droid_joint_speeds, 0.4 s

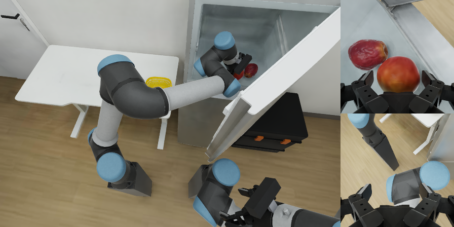R joints -120 -169 109 -58 -90 18, -125 -197 541, 23 40 -89, 69 -71 -14, 85. L joints -237 -63 81 -139 -98 76, 507 -350 385, 16 -49 -85, -67 58 -46, 85. Camera -140 -18 1116, 47 2 -88, 4 -100 -1

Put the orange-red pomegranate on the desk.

[0.00, 0.00, 0.00, 0.00, 0.00, 0.00, 0.00, 0.00, 0.00, 0.00, 0.00, -0.01, 0.00, 0.61]
